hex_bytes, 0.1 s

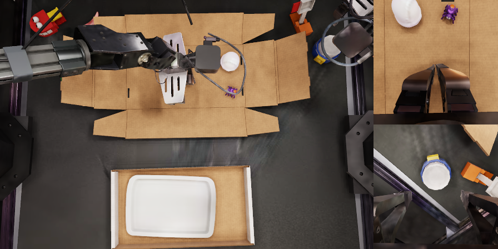R 355 605 271, -1 100 2, -70 -2 71, 65. L 11 684 190, 40 92 1, 2 0 -100, 0. Camera 717, 0 99 12, 100 0 0

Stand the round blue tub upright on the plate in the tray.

7FF80184680B7F57AC09C800800800800800800FFF
